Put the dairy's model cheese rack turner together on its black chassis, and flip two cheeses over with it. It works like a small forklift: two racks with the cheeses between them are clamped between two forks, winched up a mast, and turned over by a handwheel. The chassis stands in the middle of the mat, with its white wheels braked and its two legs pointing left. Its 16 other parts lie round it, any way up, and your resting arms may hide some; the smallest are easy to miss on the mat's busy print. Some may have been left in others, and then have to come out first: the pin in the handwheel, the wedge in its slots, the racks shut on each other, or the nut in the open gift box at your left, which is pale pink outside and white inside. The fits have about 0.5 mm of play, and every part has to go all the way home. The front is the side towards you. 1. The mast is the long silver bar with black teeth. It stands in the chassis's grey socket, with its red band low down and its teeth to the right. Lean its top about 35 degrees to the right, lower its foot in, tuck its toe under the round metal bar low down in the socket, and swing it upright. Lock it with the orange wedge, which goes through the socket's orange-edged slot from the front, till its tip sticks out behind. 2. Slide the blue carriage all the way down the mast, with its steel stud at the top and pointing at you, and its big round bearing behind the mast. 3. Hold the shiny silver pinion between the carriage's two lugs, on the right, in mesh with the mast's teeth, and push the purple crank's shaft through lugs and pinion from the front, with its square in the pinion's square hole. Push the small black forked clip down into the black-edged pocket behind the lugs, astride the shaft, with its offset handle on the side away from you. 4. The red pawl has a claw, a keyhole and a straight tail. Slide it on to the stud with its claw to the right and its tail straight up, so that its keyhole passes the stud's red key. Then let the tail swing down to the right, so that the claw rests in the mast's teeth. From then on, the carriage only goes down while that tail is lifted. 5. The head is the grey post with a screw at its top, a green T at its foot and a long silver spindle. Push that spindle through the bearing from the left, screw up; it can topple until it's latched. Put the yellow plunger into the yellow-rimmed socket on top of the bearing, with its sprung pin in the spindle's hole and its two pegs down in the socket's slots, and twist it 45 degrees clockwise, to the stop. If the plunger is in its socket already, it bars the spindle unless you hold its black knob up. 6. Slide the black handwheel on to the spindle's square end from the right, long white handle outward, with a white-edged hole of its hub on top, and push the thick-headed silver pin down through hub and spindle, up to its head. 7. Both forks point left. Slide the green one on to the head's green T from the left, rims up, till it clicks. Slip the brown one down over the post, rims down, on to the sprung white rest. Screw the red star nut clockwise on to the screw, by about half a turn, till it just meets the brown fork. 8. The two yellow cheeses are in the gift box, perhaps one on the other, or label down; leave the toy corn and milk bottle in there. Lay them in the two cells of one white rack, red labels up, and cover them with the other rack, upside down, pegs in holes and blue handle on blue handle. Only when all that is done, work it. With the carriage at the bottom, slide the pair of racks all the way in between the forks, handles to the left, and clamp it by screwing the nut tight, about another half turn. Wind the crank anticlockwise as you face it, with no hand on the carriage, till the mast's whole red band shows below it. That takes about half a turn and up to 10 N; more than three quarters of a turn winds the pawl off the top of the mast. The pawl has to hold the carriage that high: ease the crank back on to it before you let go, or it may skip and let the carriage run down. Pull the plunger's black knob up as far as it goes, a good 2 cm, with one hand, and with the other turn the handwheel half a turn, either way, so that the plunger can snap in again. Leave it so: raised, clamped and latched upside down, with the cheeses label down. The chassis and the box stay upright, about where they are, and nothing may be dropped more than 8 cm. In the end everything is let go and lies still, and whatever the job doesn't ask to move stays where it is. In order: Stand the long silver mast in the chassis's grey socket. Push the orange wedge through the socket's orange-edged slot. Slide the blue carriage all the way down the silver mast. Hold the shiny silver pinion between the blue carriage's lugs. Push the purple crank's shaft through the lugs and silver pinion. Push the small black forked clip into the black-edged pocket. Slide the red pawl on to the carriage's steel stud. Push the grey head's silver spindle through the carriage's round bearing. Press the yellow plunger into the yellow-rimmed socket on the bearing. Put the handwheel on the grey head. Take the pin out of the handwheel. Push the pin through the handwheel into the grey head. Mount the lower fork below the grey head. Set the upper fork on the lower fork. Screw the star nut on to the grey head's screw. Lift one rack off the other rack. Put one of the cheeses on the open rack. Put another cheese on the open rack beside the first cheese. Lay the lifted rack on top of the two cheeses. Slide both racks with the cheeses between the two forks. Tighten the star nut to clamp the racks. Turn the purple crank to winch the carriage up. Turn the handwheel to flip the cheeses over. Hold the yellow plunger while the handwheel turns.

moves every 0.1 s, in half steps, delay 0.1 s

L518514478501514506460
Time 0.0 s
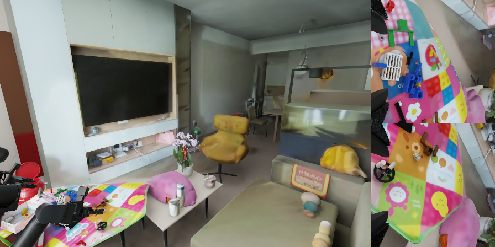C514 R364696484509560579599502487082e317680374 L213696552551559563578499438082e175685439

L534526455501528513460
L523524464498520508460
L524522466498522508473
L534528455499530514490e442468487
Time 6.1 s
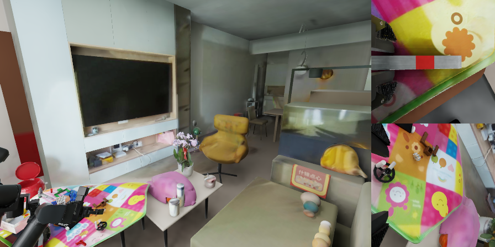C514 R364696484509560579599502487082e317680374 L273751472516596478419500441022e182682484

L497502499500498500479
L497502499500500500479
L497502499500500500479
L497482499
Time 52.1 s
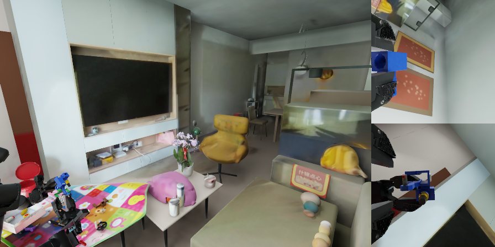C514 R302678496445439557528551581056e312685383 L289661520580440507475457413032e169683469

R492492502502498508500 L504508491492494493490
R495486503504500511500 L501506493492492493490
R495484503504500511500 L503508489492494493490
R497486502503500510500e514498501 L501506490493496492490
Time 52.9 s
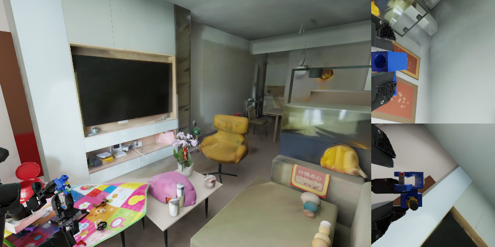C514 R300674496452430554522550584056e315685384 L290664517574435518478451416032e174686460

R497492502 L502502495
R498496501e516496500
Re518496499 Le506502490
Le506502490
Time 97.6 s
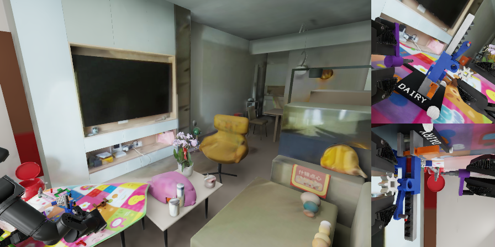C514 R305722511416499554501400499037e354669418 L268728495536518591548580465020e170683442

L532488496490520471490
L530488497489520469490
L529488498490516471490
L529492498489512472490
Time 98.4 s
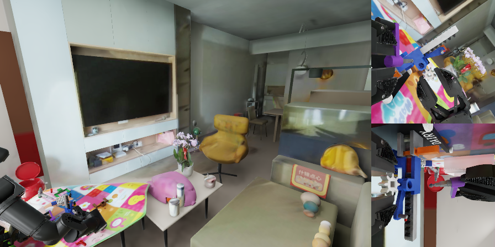C514 R305722511416499554501400499037e354669418 L280724492552515584572545448020e168683447

L517494497478478478490
L519496496477478479490
L518496499477478479490
L519496496476478477490
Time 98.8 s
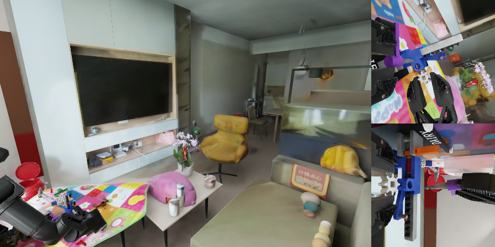C514 R305722511416499554501400499037e354669418 L285722491541522589586524454020e175685440

L518498499477478479490
L518498499479480480490
L511500499487488489490
L508504502493494495490e516506507
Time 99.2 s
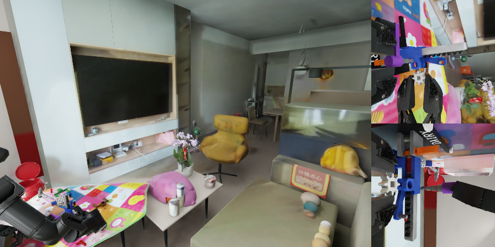C514 R305722511416499554501400499037e354669418 L288721491533529590593506463020e182686435

L508506507496494498490e515508514
L514500508498496497490
L512500505
L509502504496498498490
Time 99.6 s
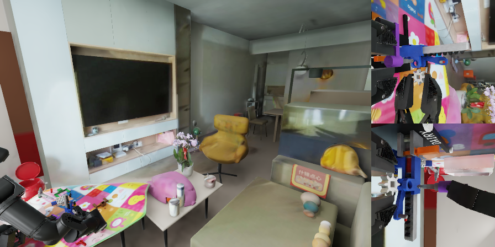C514 R305722511416499554501400499037e354669418 L290721492531530590594503466020e185687435

L510504506496496498490
L510502506498496497490
L506502506e508504514
L500502504e502504515
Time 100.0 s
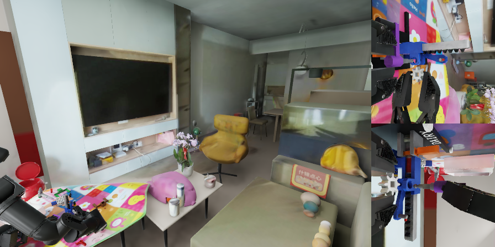C514 R305722511416499554501400499037e354669418 L292722493530532590595500468020e187687436

hold
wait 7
R497500499
R494500501
R490498503
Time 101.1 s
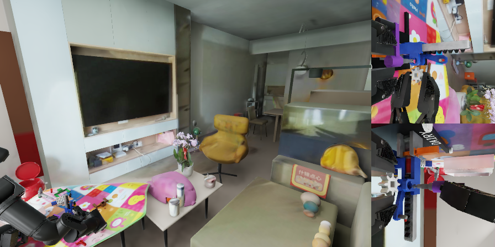C514 R305722511416499554501400499037e354669418 L292722493530531590595501468020e188688437

R490496503
R490498503
R489498504
R490498503
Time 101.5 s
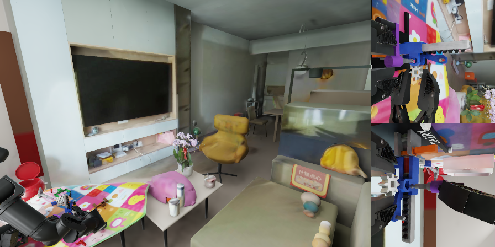C514 R303722512416499554501400499037e353670418 L292722493530531590595501468020e188688437

R495498503
hold
hold
hold
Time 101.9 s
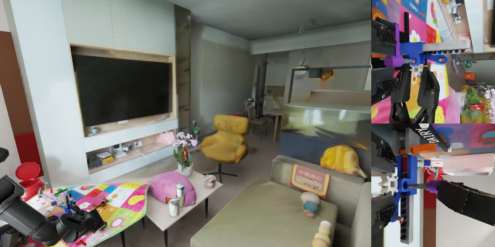C514 R302722512416499554501400499037e353670418 L292722493530531590595501468020e188688437

hold
R498498501
hold
R490498503
R486500503
R481498504
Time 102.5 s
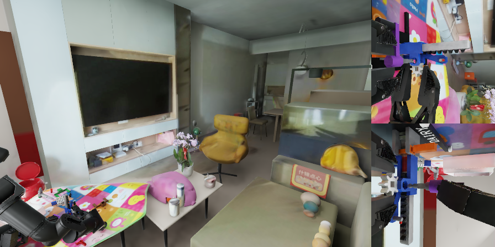C514 R301722512416499554501400499037e353670418 L292722493530531590595501468020e188688437

R489500501
R492500502
R490500503
R488500502
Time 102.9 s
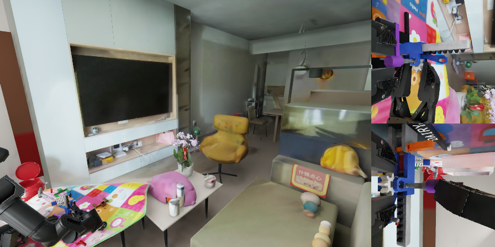C514 R299722513416499554501400499037e352671418 L292722493530531590595501468020e188688437

R486498503
R490500503
R494498501
hold
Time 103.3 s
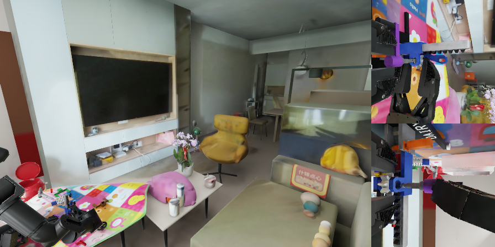C514 R297722514416499554501400499037e352672418 L292722493530531590595501468020e188688437

hold
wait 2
L501500502498498501490
L501502502
L505498513
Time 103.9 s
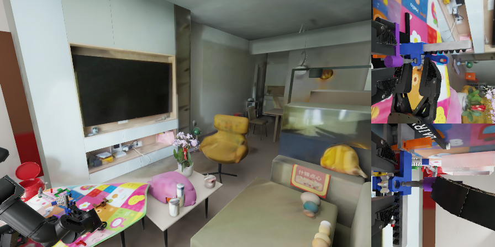C514 R297722514416498554501400499037e352672418 L292722493529532590595501469020e188688437

L506500522
L505498518
L506498515
L508498514
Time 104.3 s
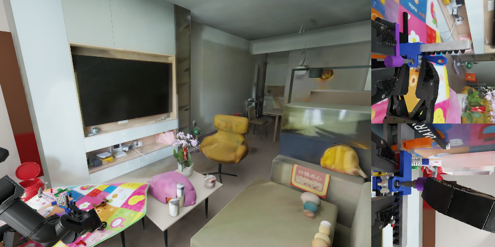C514 R297722514416499554501400499037e352672418 L293722496529532590595501469020e189688438

L507498517
L505500509e505504518
L503500510e505504520
L503500510
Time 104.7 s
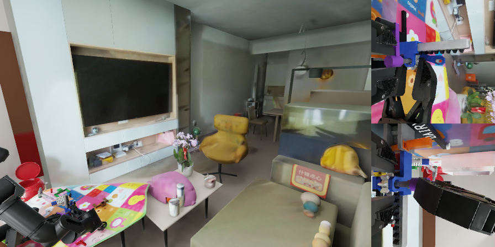C514 R297722514416499554501400499037e352672418 L294722498529532590595501469020e190689440

L503500510
L503500510
L504500511
L504500507
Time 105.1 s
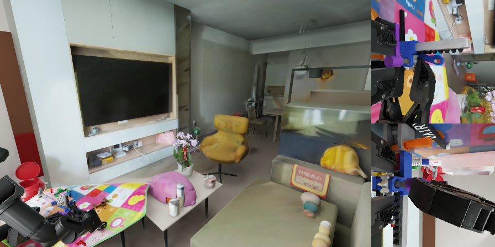C514 R297722514416499554501400499037e352672418 L294722500529532590595501469020e190689442

hold
hold
hold
R516500496 L497500486
R526500492 L492498474
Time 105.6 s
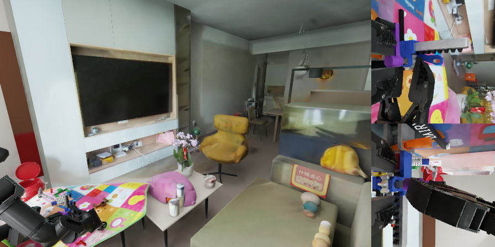C514 R297721513416498554501400499037e352671418 L295722500530532590595501469020e190689442

R531500494 L489498472
R532502496 L486500480
R536502498 L486500483
R537502500 L485502486
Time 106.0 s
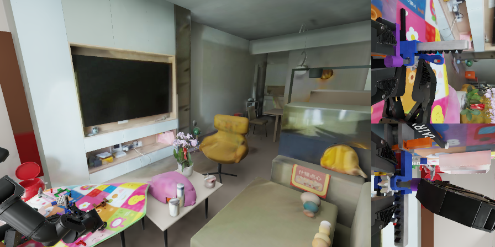C514 R299721511415497552503400499037e353671418 L295721495531532589594500467020e189688440

R538502502 L484502488
R538502506 L481504488
R541502507500504496490 L480504486
R527500503 L491502492
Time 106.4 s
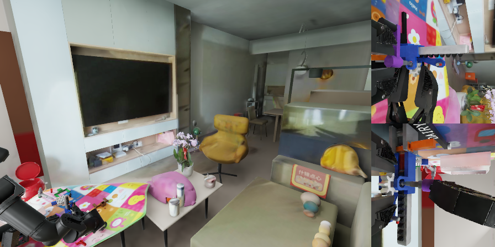C514 R304722510415499553501400500037e354670418 L293721493530532590595501469020e189688439

R509498508 L495502496
R509500508 L497504499
R507500508 L497504499
R507498508 L497504499
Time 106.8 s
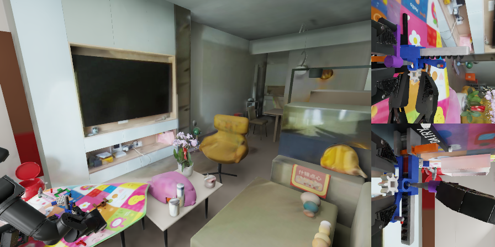C514 R305722510415499552501400500037e354669419 L292721493529532590595500469020e188688439

R507498508 L497502499
R507498508 L497502499
R507498508
R507498508
R507498508
R507498508
R507498508
R507498508
R507498508
R507498508
R507498508
R505498504503500501490
R503498498501498502490
R502496499
R498498501
